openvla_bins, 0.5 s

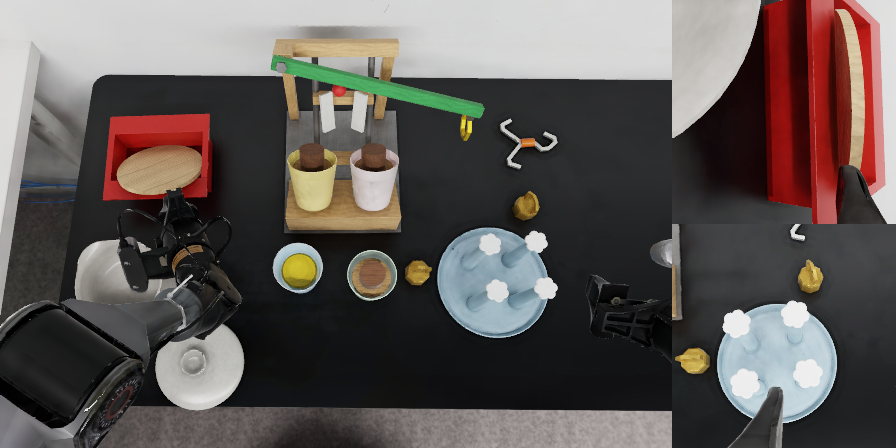R 314 71 535, 6 -28 96, 99 10 -3, 85. L -246 -24 786, -41 -58 71, 2 -78 -63, 23. Camera 859, 0 -28 -96

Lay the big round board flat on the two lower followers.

128 128 128 128 128 128 217 122 130 131 129 123 116 56
